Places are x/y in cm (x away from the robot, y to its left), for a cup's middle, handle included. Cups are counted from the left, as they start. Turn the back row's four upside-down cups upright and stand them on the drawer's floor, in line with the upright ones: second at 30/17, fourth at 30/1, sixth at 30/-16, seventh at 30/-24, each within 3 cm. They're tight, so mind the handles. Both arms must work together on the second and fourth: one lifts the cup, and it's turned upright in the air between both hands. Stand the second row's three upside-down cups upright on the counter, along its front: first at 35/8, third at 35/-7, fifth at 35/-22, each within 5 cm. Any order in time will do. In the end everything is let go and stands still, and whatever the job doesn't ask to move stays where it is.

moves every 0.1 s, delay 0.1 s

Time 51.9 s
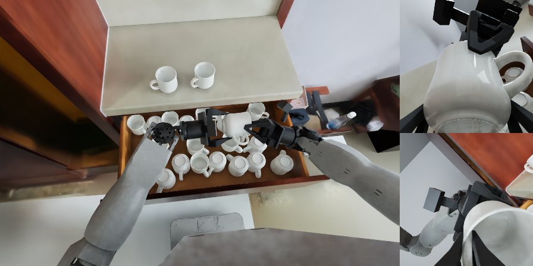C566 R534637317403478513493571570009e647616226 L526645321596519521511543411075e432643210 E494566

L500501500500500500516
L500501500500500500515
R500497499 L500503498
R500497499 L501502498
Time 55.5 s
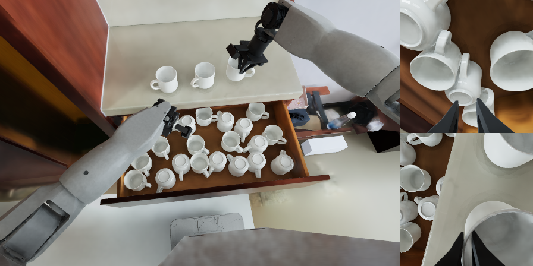C566 R537650378469594486462500592008e618591298 L464689341485596523457515411019e408625241 E494566

R505508503 L497515501
R503500506 L497514500
R503499506502502500520 L499509499
R502499506502502500520 L499506498
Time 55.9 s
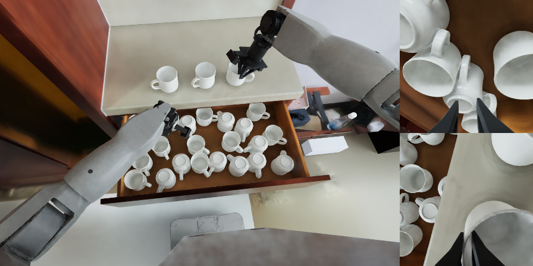C566 R538654377469594485462502593009e618592297 L463693342485596523457515411019e410626241 E494566

R502499504501501500517 L498503498
R502502501 L498502499
R502503499 L498502499
R501503499 L499502500
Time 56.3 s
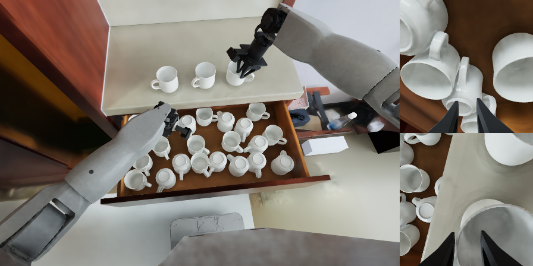C566 R538652379468594487463500593026e618592297 L463694342485596523457515411019e410626241 E494566

R501502500
hold
hold
R500485500
R501469501
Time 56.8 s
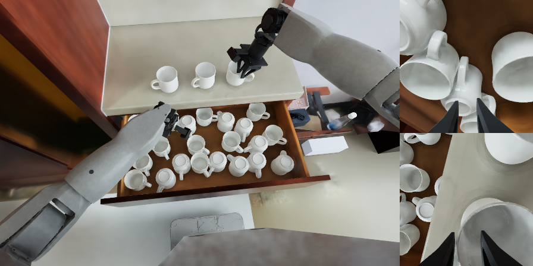C566 R539652379468594487463500593026e618592298 L463694342485596523457514411019e410626241 E494566

R502461502
R501459506
R501476503
R500492500
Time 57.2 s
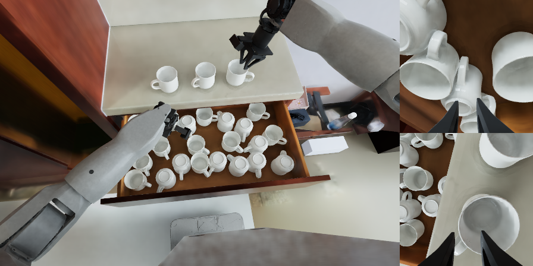C566 R539639380468594488463499593026e620588299 L463694342485596523457514411019e410626241 E494566

R500502498
R500504497
R500503498
R500502498
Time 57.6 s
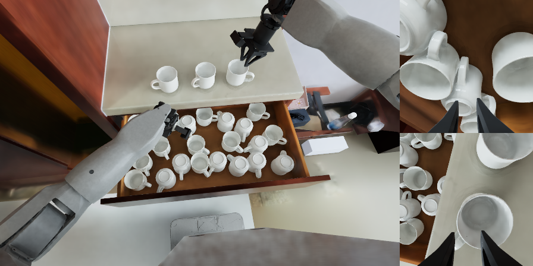C566 R539638380468594488463499593026e620587299 L463694342485596523457514411019e411627241 E494566

R500502499
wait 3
L502507500501499502500
L504514501501498504500
L506522500500499501500
L506524500499500498500
L501522501
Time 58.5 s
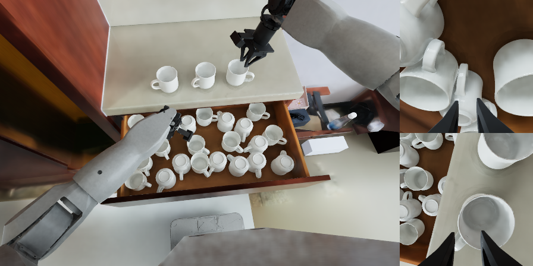C566 R539638380468594488463500593026e620587299 L465700342482595524457514411019e413628242 E494566

Re504493502 L499521500498500499500
Re504492502 L498518501
R502498502 L498515503
R502493505 L500512504
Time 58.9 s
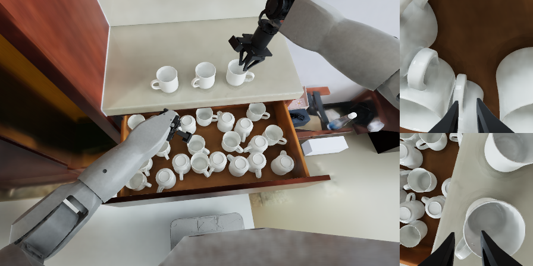C566 R538640378468594486463502593026e621586299 L463707343482596522457513411019e416629242 E494566

R501498502 L500510505501500500500
R500503499 L499508506
R499503498 L498507507501499501500
L498507507
